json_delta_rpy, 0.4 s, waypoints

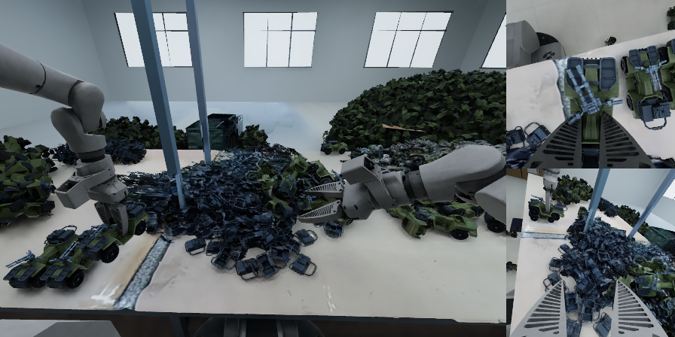R 223 -127 252, 49 66 -57, 87 -40 30, 85. L 231 439 150, -2 1 -100, 26 97 1, 29. Base. Camera -241 26 605, 89 0 -46, 0 -100 0

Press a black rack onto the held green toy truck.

{"right": {"position": {"x": 0.0, "y": -0.1, "z": 0.0}, "grip": 0.72}, "left": {"position": {"x": -7.8, "y": 34.1, "z": -22.1}, "rotation": {"roll": -0.9, "pitch": -1.4, "yaw": 10.3}, "grip": 0.00}, "base": {"forward": -0.2, "left": -0.2, "turn_left": 0.0}}
